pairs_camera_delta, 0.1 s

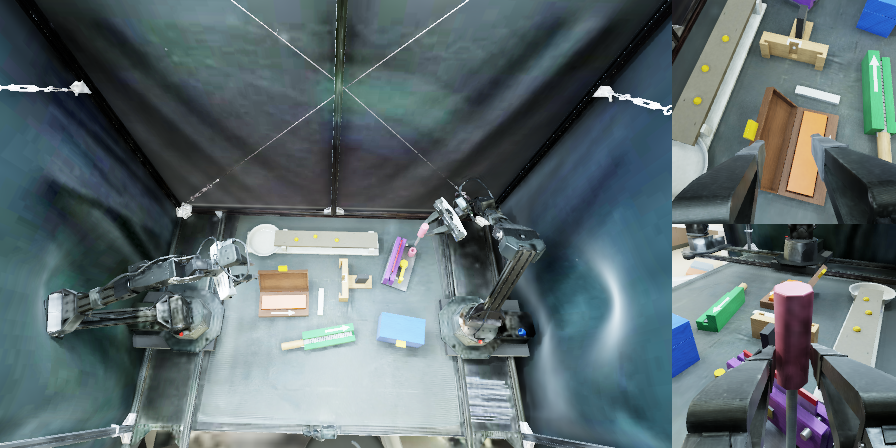R 296 21 1157, -91 38 -18, -42 -82 39, 22. L -236 130 978, 71 7 70, 32 86 -41, 30. Camera 1239, 2 -44 -90

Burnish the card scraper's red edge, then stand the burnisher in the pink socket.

R: position x=-2 y=+8 z=+6 rotation rx=-1.3 ry=-1.2 rz=+1.0 grip=-22 | L: position x=+0 y=+0 z=+0 rotation rx=+0.0 ry=-0.1 rz=+0.0 grip=-1
